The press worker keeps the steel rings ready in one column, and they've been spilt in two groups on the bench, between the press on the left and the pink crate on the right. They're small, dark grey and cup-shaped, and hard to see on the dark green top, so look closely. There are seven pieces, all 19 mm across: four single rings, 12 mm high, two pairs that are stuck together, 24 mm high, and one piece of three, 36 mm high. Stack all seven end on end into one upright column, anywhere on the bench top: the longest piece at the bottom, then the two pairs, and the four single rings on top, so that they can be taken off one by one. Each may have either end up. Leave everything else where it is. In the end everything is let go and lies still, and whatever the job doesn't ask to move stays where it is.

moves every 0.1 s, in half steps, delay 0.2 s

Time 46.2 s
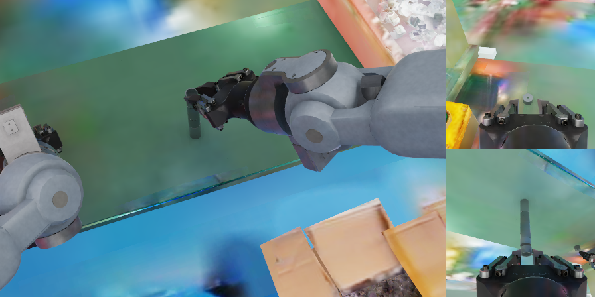C562 R488700378445568548434500425018e601599315 L421720374467569565589500546032e396651253

R502504501
R502504501500500500490
R504504501
R504504501500500500504
R503502503
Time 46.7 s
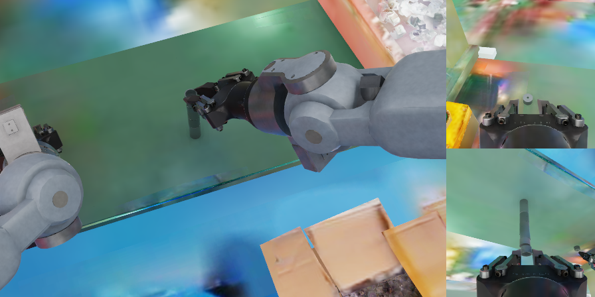C562 R488700378444568548434500425018e601599316 L421720374467569565589500546032e396651253

R503502503501502498490
R504504501
R502502501500500500504
hold
R502502501500500500490
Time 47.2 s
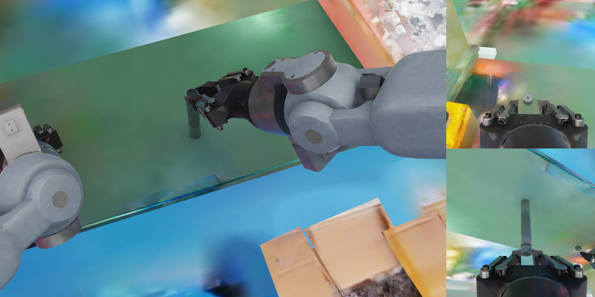C562 R488700379445568549434500425018e600599316 L421720374467569565589500546032e396651253

R504502501
R504502501500500500504
R504504501
R506504502500500500490
R504504501
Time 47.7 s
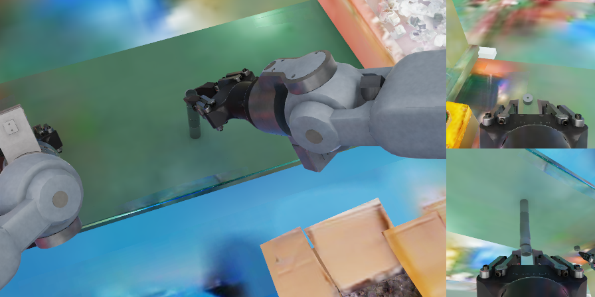C562 R488700378445568548434500425018e601599316 L421720374467569565589500546032e396651253

R504504501500500500504
R502504501
R504504501500502500490
R504502501
R502502501500500500504
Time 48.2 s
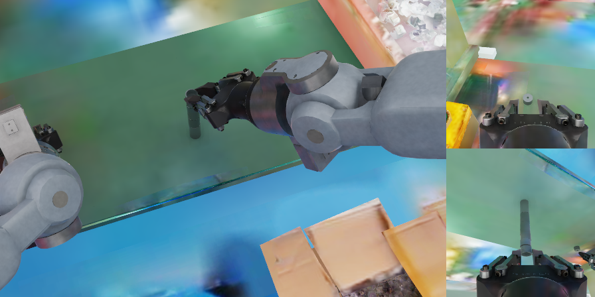C562 R488700378444568548434500425018e601599315 L421720374467569565589500546032e396651253

hold
hold
R504502501501500498490
hold
R502502501500502500504
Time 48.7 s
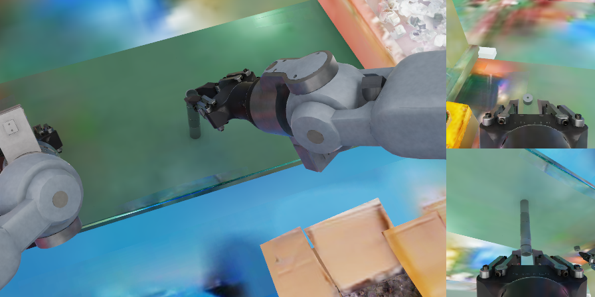C562 R488700378444568548434500425018e601599316 L421720374467569565589500546032e396651253

hold
hold
R500500500500500500490
R500500500
R499500497500500500504
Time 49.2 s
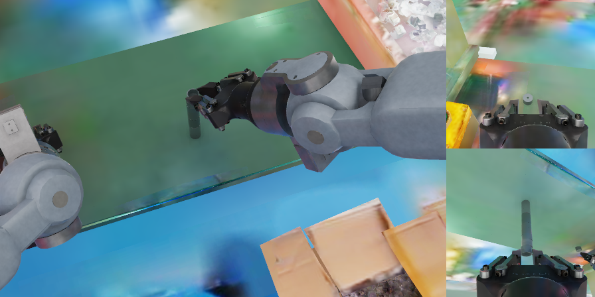C562 R489701379445568549434500425018e601599316 L421720374467569565589500546032e396651253

R497500497
R497500497500500500490
hold
R498500499500500500504
hold
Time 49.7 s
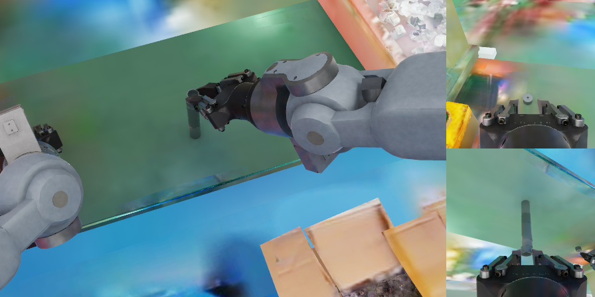C562 R489701379445568549434500425018e601599316 L421720374467569565589500546032e396651253

R498500499500500500515 L494514510
R498500499500500500515 L490526520
R498500499500500500512 L485532518
L485530516
R507484492 L489522513
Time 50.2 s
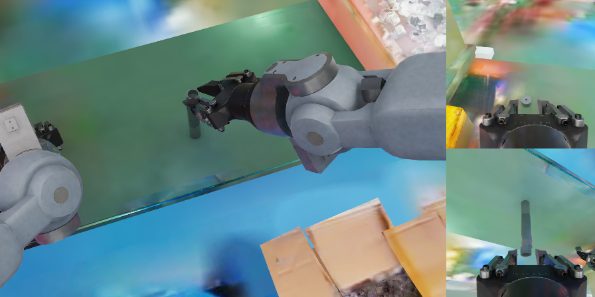C562 R488701379445568549434500425030e601599315 L420723376467568565589499546032e398652254

R517468483 L491516507
R524458482 L495508502
R525460480 L498504499
R516476487 L500502500500500500480
R506492496 L500502500500500500480
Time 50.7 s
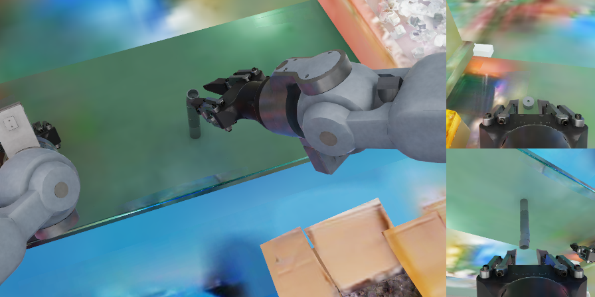C562 R492694375445568549434500425032e606597312 L419727379467569565589500546032e399653255

R504502500 L500502500500500500485
R504500501 L501502498500500500494
R504500501 L501502498500500500494
R504500501 L501502498500500500494
R504500501 L501502498500500500504
R504500501 L501502498
R504500501
hold
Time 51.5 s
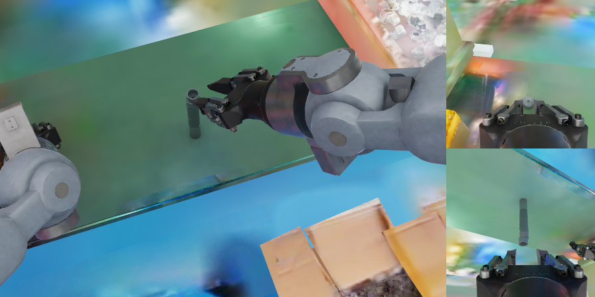C562 R492693374445568549434500425032e608596310 L418727379467568565589499546018e399653255

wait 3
R516502508 L503482499
R534502518500504500500 L505464498
R563504537500512500500 L520428504500506500500
R579506546500516500500 L531404508502510501500
R593508554500524500500 L558392510504518500500
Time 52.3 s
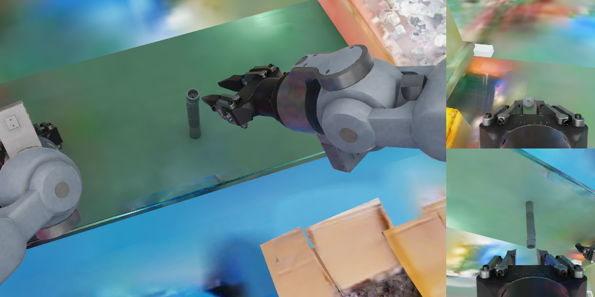C562 R498693376446568550432500427032e611597309 L420724378467569564589500545018e399652255

R595508554500528500500 L579396507503524499500e493482502
R575504544500524500500 L598406506503530499500e500490506
R557502535502518501500 L609420506503534499500
R538500523502510501500 L621438504503538499500
R529502518 L622444507503536499500
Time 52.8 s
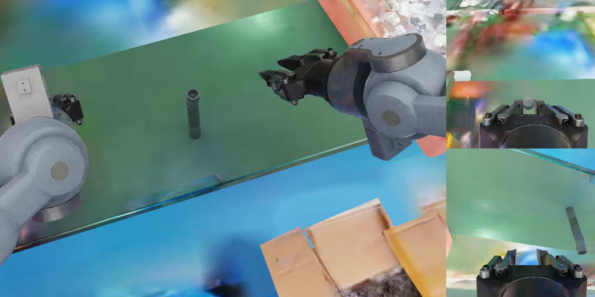C562 R519695388457568559419500441032e618599303 L438702378481569569596500527018e397646257

R513500510 L623458503502536501500
R506498507 L625464504502536501500
L617476503502532501500
L612482505502528501500e527468541
L587496504500520500500e524466537
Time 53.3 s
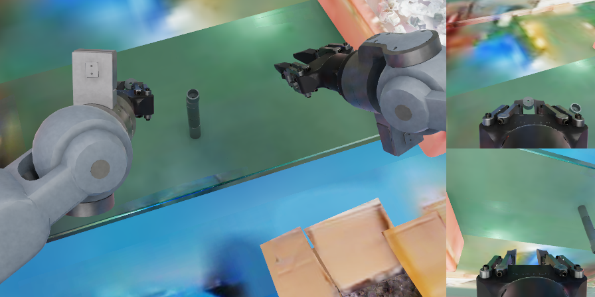C562 R523695391459568561417500444032e620599301 L470692379505569572600499494018e400642263

L560502506502512501500
L532512506
L520516504e509482514
L507518503e503476510
L500508504
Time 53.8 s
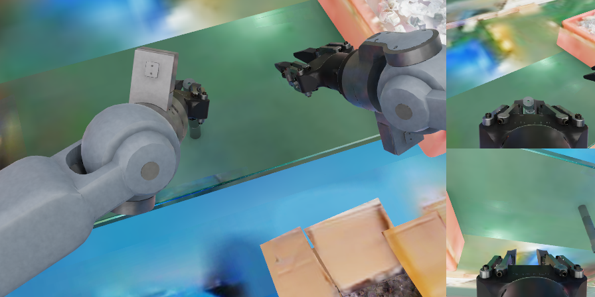C562 R523695391459568561417500444032e620599301 L488694379515569571598499480018e406639270

L498500506
L500494506
L500494506
L500494504
L499494504
L499494504
L499494504
L499494504
L499494504
L499494504
L499494504
L499496502
hold
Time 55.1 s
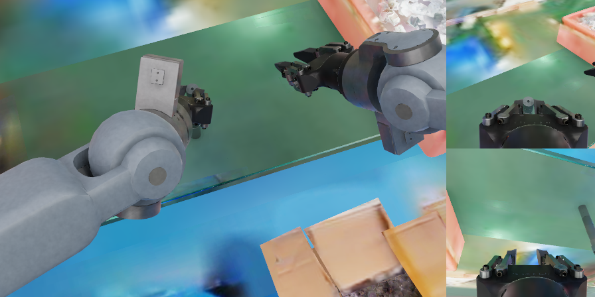C562 R523695391459568561417500444032e620599301 L489696379514569571598500480018e406636271

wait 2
L499502502
L500504500
L500506500
L501508498e500480506
L501508498e500480506
hold
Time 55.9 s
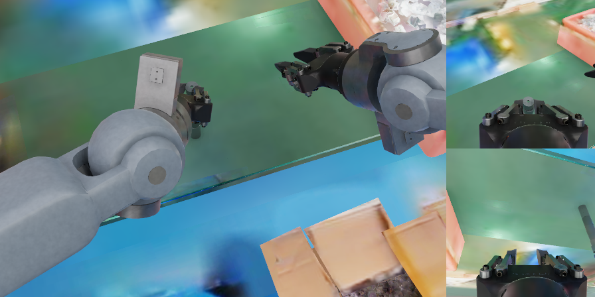C562 R523695391459568561417500444032e620599301 L489696379514568572598499481018e406636271

hold
L503504499
L503504499
hold
hold
hold
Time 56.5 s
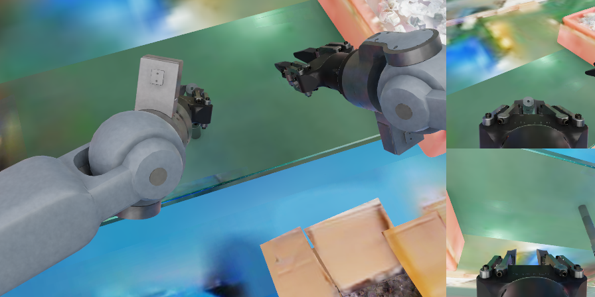C562 R523695391459568561417500444032e620599301 L489697380514568572598500481018e406634272

L501502498500500500516
L500500500500500500516
L500500500500500500513
hold
hold
hold
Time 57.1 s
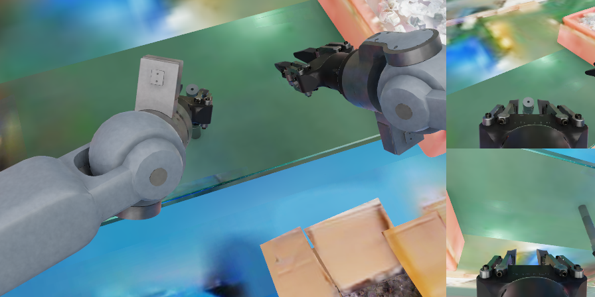C562 R523695391459568561417500444032e620599301 L489697380514568572598500481032e406633272

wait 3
L498482484
L495464470
L492434456
L490416443
L494424448
L499442459e478456485
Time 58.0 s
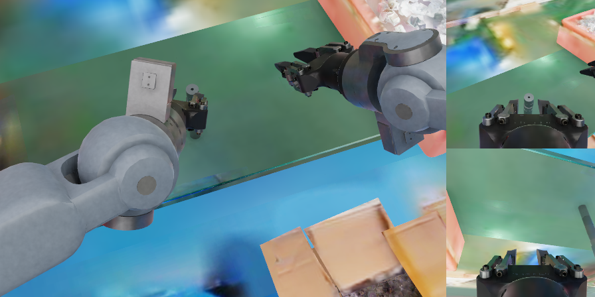C562 R523695391459568561417500444032e620599301 L486689372514569571598500482032e402631269

L500470478e488468493
L498486495
hold
hold
hold
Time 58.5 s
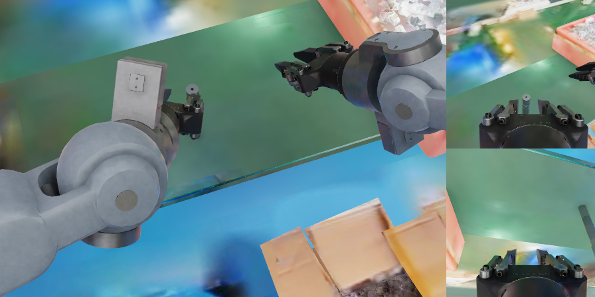C562 R523695391459568561417500444032e620599301 L486679366515568572598499481032e398624266

hold
hold
hold
hold
hold
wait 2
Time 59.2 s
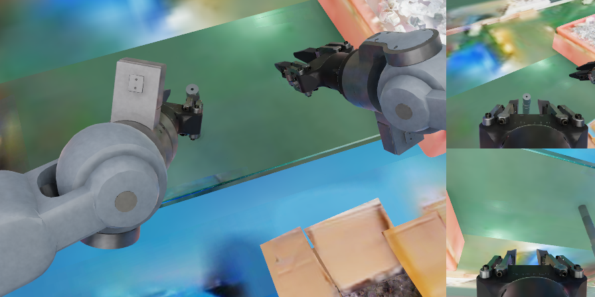C562 R523695391459568561417500444032e620599301 L486679366514568572598500481032e398624266

hold
hold
hold
hold
hold
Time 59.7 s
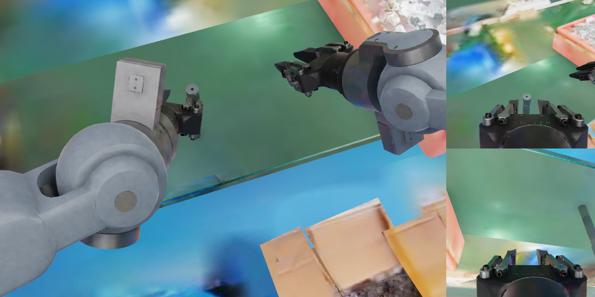C562 R523695391459568561417500444032e620599301 L486679366514568572598500481032e398624266

hold
hold
hold
hold
hold
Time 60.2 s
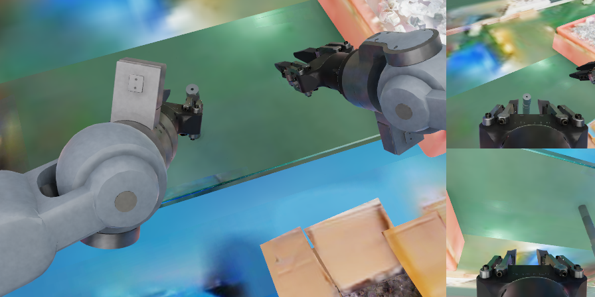C562 R523695391459568561417500444032e620599301 L486679366514568572598500481032e398624266

done
